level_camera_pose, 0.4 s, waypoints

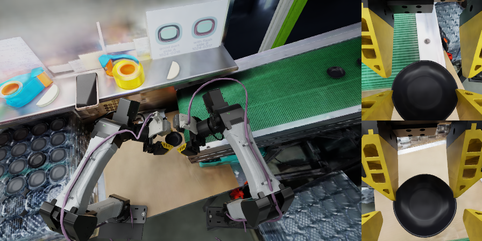R -13 627 310, -80 60 -4, -4 1 100, 78. L -49 631 310, 86 52 5, 7 -2 -100, 58. Camera 927, -1 85 52, 100 2 0
R497657327420560496496501600078 L488658328586552505507498400058

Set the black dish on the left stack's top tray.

R502656327418556495495501600078 L482655327586551508510500401051
